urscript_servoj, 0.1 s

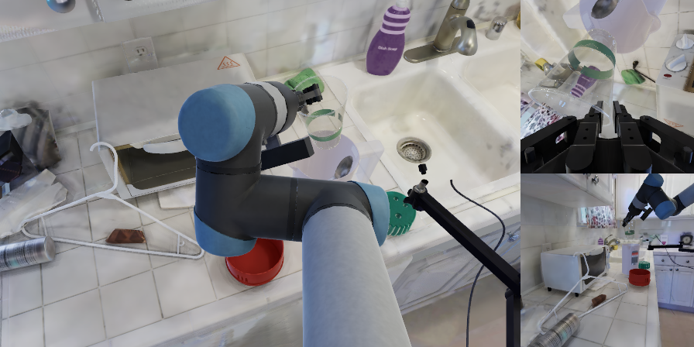R joints -206 -85 116 -172 -107 156, 583 -219 342, 54 -60 -59, 35 80 -49, 13. Camera 150 3 812, 54 -20 -81, -34 -94 0
servoj([-3.5995, -1.4906, 2.0213, -3.0089, -1.8705, 2.7153])
rq_move(216)

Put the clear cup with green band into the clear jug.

servoj([-3.6399, -1.4944, 2.0497, -3.0413, -1.8545, 2.7109])
